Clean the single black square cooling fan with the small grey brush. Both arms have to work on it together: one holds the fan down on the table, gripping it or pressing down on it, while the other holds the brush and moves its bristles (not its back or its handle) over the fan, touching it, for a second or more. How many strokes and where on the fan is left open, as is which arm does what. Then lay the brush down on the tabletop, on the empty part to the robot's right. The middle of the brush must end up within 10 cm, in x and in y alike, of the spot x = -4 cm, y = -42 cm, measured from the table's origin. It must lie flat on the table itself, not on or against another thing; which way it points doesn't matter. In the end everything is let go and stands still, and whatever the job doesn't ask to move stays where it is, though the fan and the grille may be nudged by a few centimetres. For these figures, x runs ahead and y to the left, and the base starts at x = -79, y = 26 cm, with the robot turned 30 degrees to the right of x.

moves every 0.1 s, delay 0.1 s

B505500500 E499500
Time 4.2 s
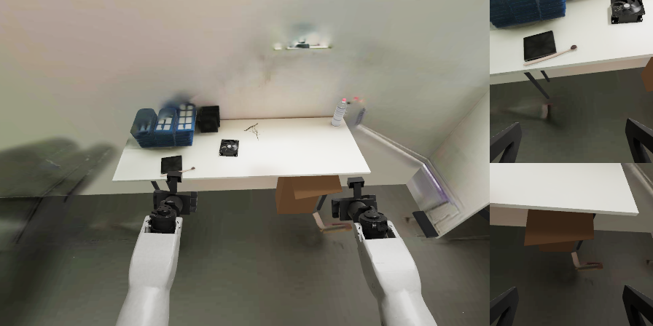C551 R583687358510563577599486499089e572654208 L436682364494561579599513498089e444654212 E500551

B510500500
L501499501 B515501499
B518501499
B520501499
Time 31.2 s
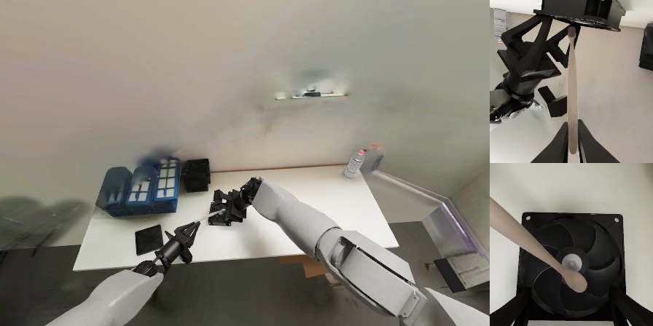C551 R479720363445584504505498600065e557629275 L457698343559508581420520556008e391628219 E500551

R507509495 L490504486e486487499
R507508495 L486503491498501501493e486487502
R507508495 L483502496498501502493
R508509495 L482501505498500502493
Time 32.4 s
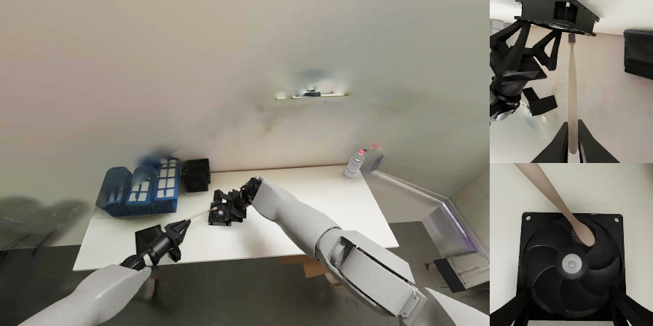C551 R479720363445584504505498600065e558629275 L449699345560515579420520557008e387623222 E500551

R507509495 L506501506
R508508495e506500501 L501500505
R507508495e506500501 L503502501
R508508496 L506502499
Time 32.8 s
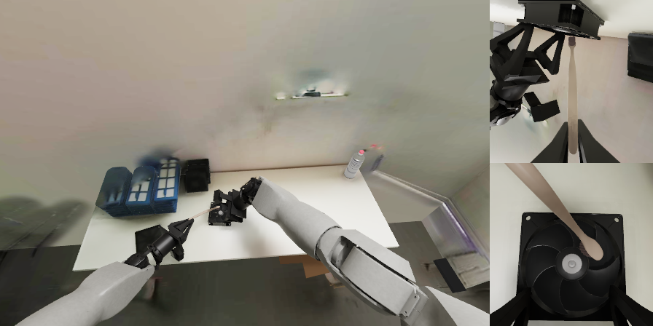C551 R479720363445584504505498600065e558629275 L451699346560517578420521556008e387623224 E500551

R507508495 L508502500499500501493
R508508495 L507502500e498496506
R508508495 L505501499e497496506
R507508495
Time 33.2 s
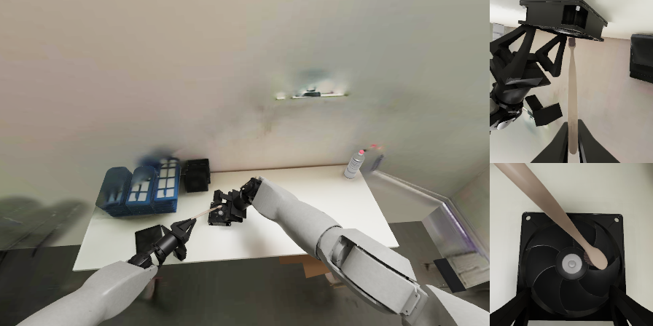C551 R479720363445584504505498600065e558629275 L454699347560517578420520556008e387623225 E500551

R508508495 L497500501
R507508495 L497502500
R507509495 L498502499
R508508495 L498501499
R508508495
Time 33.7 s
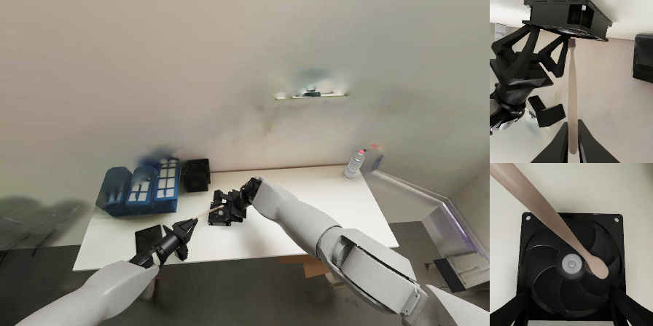C551 R479720363445584504505498600065e558629275 L454699347560518578420520556008e387623226 E500551

R508508495
R507508495
R508509495
R507508495
R507508495
R508508495
R508505495 L500492499497500498493
R509502495 L500484499495499496493
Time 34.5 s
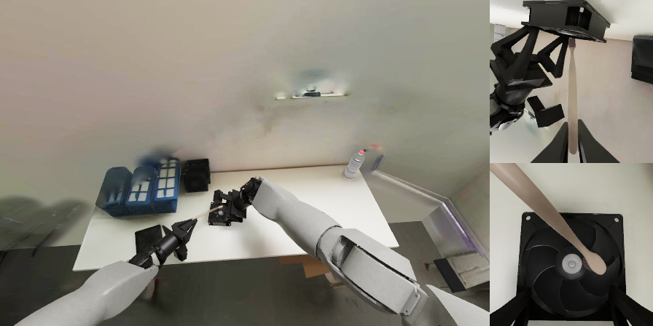C551 R479720363446584504505498600065e560629275 L454699346559519578420522555008e386621225 E500551

R511495496499501499500 L500479497493499493493
R512487497 L498479497491498491493
R517481498499502501500 L500484493488498489493
R520477500 L502486491486498488493
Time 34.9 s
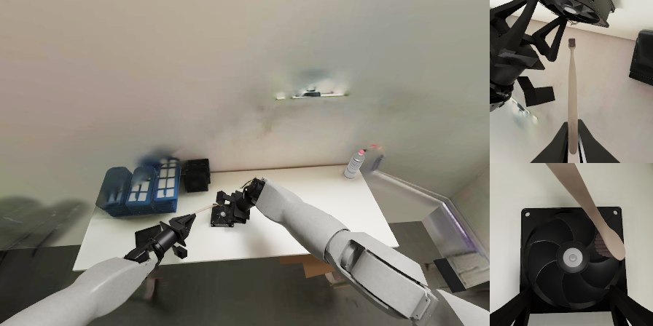C551 R483719361448585504507499600065e565631273 L454691347559521578421536550008e382618224 E500551

R525479501501503503500 L508490493486498487493
R531483501501504503500 L512490497487498487493
R534486499501504503500 L519494500487498487493
R535488498501504502500 L525497501487498487493
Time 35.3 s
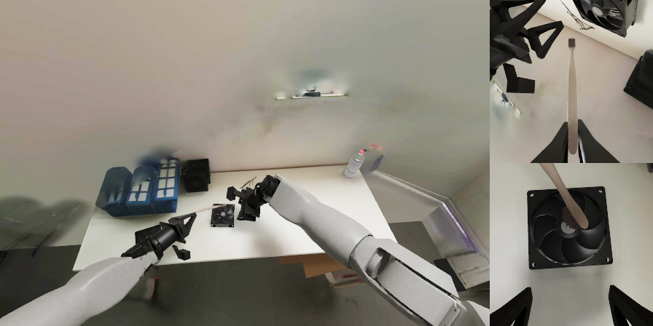C551 R495712360446584507512499599065e580633269 L457687346560526575429561536008e381617223 E500551

R533486499501504503500 L529499503487498486493
R532484500501504503500 L530498504487498486493
R533484500501505503500 L529498505487498486493
R533485500501505503500 L528496507487497487493
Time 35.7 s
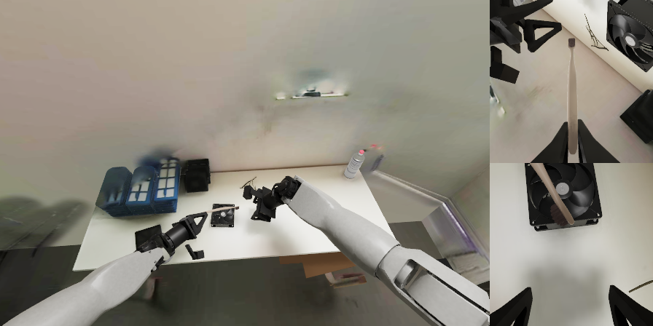C551 R507709359445583511517498599065e591635264 L466688346563529572440577521008e384620224 E500551

R533486499501504503500 L528496508487497487493
R533486498501504503500 L530495506487498486493
R532485499501504503500 L529496506487498486493
R532485499501504503500 L528497506487497487493
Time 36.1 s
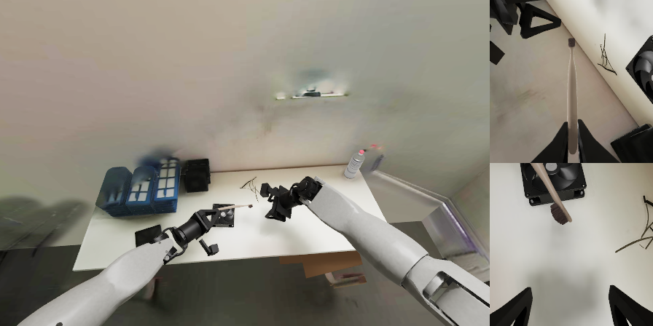C551 R522705359443581516524498597065e603634257 L478688348566532568457590499008e390626226 E500551

R532485499501504503500 L528496507488497487493
R532485499501504503500 L528497506487497486493
R532485499501504502500 L528499506487497487493
R532485499501504502500 L528500506487497487493
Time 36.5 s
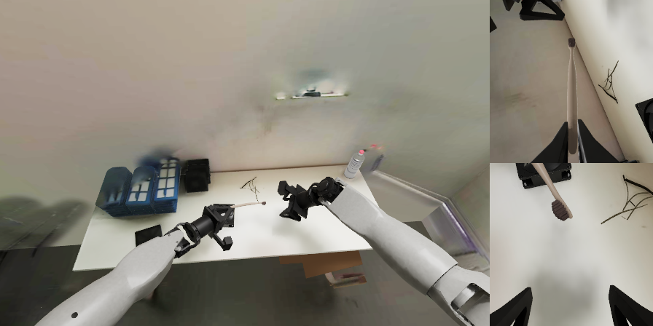C551 R536701358443579520530498595065e613633251 L488688350568532565475595479008e398631228 E500551

R531485499501504503500 L529504506486496488493
R532485499501504503500 L530507506486496488493
R533485499501504503500 L531510506486496489493
R532485499501504503500 L531512505485495490493
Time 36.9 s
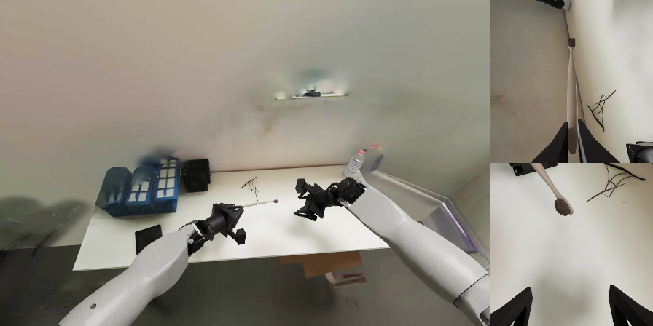C551 R547697357442578524536499593065e620632246 L497690352570534563490592461008e405636230 E500551

R532485499502504503500e517496484 L531513506484495490493
R531485499502504502500e516496484 L531513506485495490493
R530486497501504503500 L530514507485494490493
R529486496500503503500 L530514507485494490493
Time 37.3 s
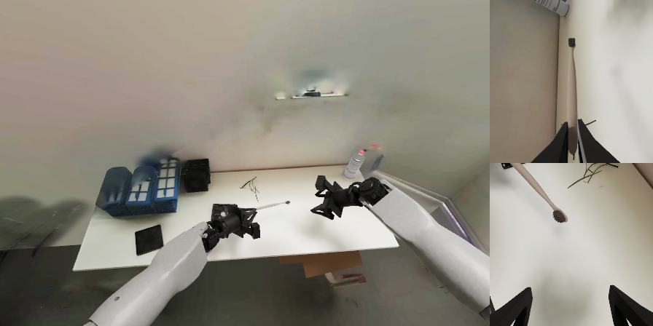C551 R562693357442576529543498590065e627629240 L510697353571539558507579439008e418642232 E500551

R530485497501503503500 L531515506484495490493
R532483500502504502500 L531514506485495490493
R531483499502504503500 L530513507485494490493
R530485498501504503500 L530514506484494490493
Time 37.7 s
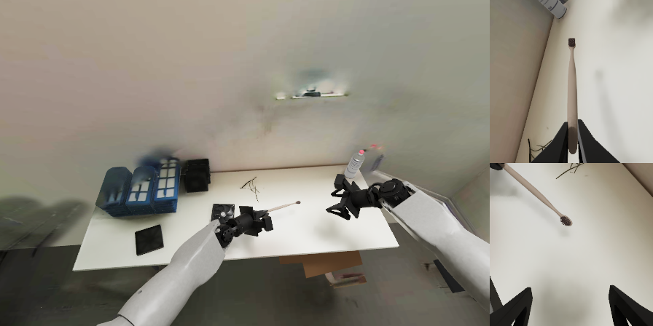C551 R576688356442574533549499587065e634626234 L521704355573542554522561424008e431646235 E500551

R531486498501504503500 L531515505484495491493
R531485499501504502500 L531515506484495491493
R531484499502503502500 L531514506485495490493
R531484499502503503500 L531513507485494490493
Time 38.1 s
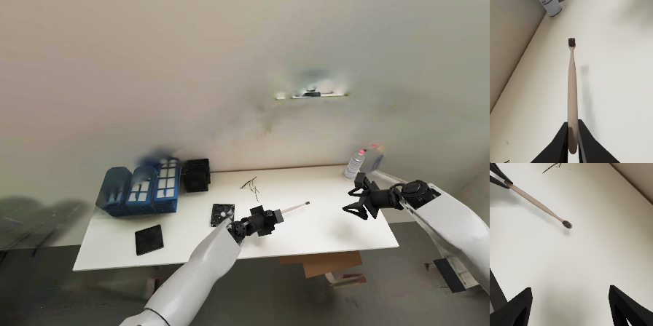C551 R589685355442573538554499584065e639623230 L532710356575544550534539414008e444648239 E500551

R517489500501502502500 L531515505484494491493
R504494500 L532515505483495491493
R495494501 L532514505484495490493
R493494501 L530512506485495491493
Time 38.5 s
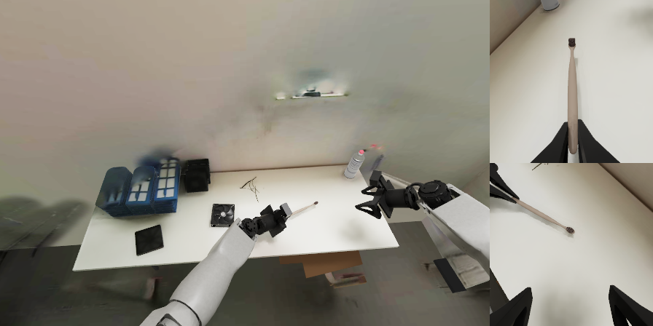C551 R595683354443572540556499583065e642621228 L543717358577545545544514411008e458648243 E500551

R494494502 L521508503491497494493
R496495502 L517508502493498496493
R498496502 L514510502492498496493
R499497501 L510510504493497496493
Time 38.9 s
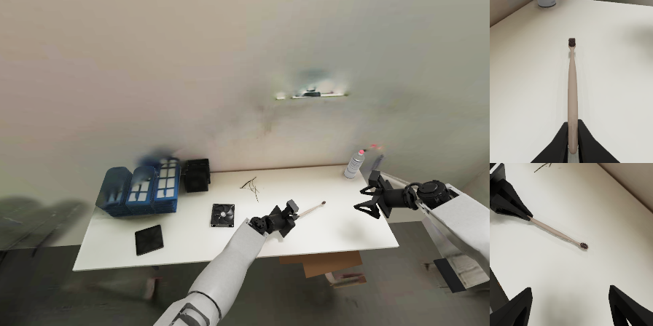C551 R594682354442572540556499583065e642621228 L550721358579545542548498412008e467646247 E500551

L508507503496498497493
L507508501
L505509500498500499493
L502507500
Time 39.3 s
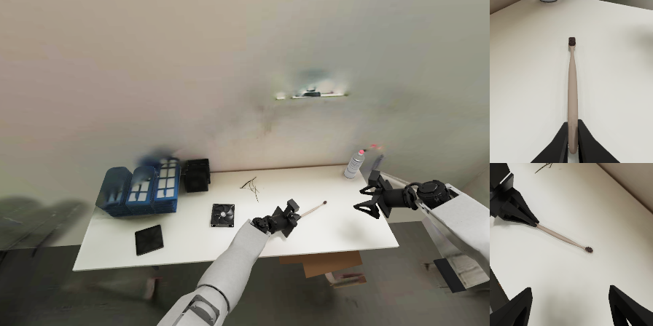C551 R594682354442572540556499583065e642621228 L553723359580543542549494413008e472644251 E500551

L500508500e499497507
L500509499e498497507
L497510500
L495511502
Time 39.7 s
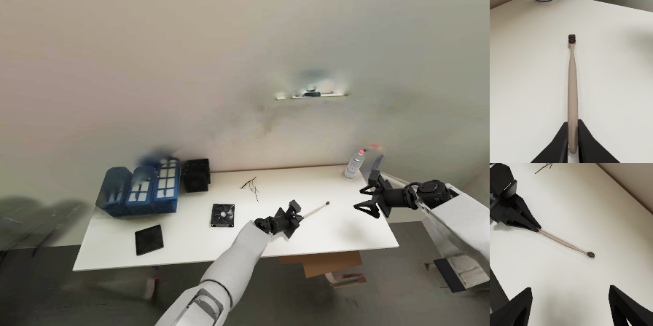C551 R594682355442571540556499583065e642621228 L555724360581542541548493413008e473643253 E500551

L496510499
L497508498
L496508497
L496508496
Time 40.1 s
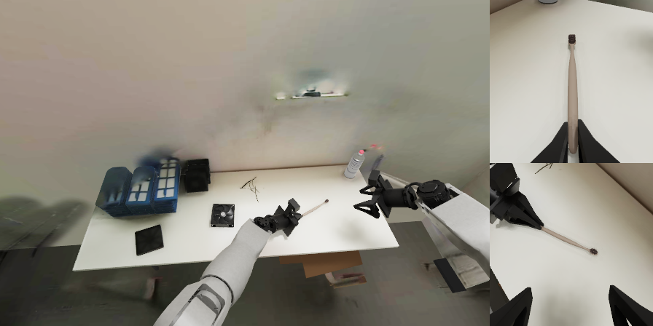C551 R594682355442571540556499583065e642621228 L554724361581541542549493413008e474642255 E500551

L496508496
L496508496
L496508497
L496507497
L497507497
L496507497
L497506497
L497506497
L497507497
L497506497
L497506497
L497506497
L497506497
L496507497499500502525
L496507497499500502525
L498505497499500501520
L500500500500500500505 B500500500
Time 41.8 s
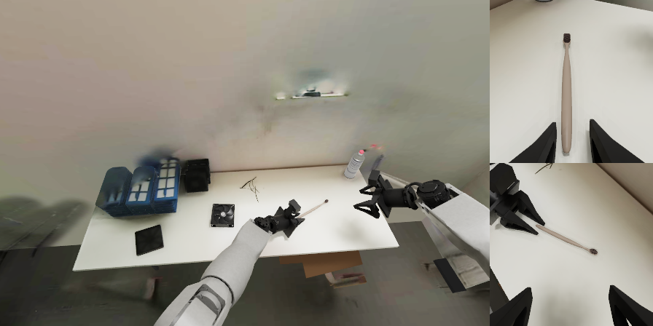C551 R594682355442571540556499583065e642621228 L555725360581542540547492412031e474642255 E500551

L500500500
hold
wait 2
L494493499
L490486496
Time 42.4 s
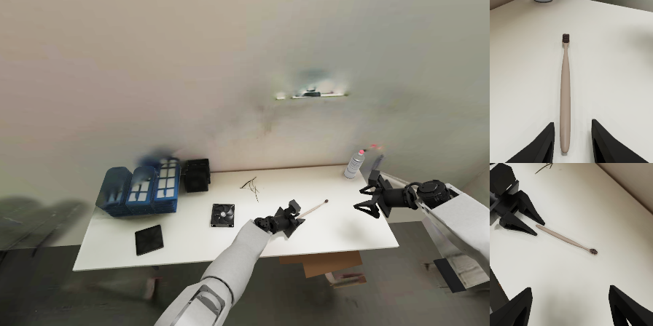C551 R594682355442571540556499583065e642621228 L555725359581543540548492412032e471643252 E500551

L485476492
L486468491
L486460491
L485457491
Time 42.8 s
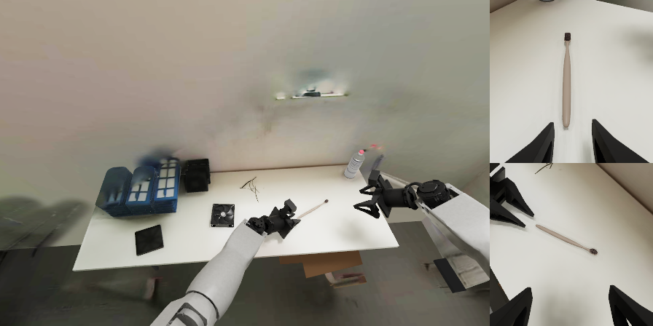C551 R594682355442571540556499583065e642621228 L548718356580545540548492413032e463647245 E500551

L484455489
L483456489
L491471493
L499484497
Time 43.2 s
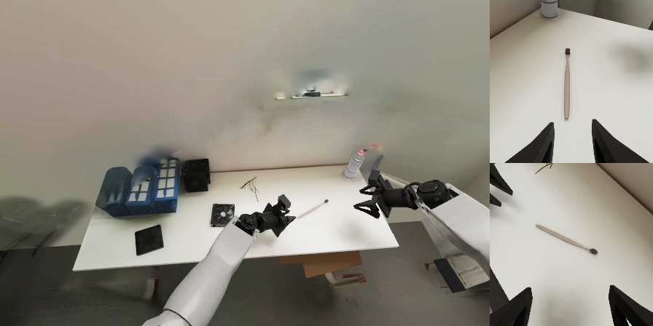C551 R594682355442571540556499583065e642621228 L540704352580544541549493413032e452649237 E500551

L505491500
L507491499
L507491500
L507490500
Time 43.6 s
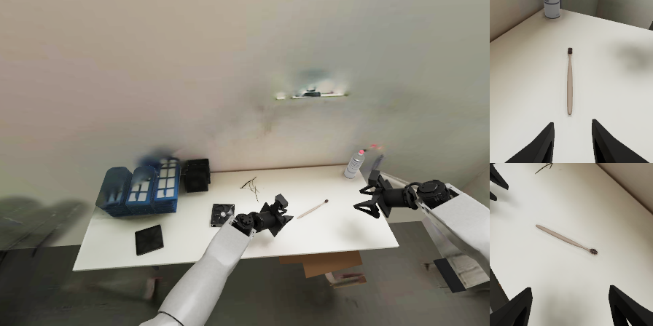C551 R594682355442571540556499583065e642621228 L539704352580544541549493413032e450650236 E500551

L506491500
L504494501
L502497501
hold
